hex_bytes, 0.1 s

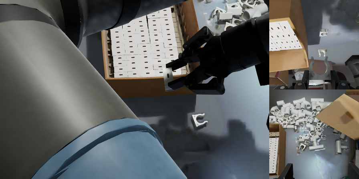R 350 276 379, -2 87 50, 100 0 2, 87. L 79 552 295, -78 62 -7, 4 -6 -100, 38. Camera 718, 0 90 43, 100 0 0

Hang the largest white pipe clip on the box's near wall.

80080080080080080000D85F79E7568167E57F3FFF
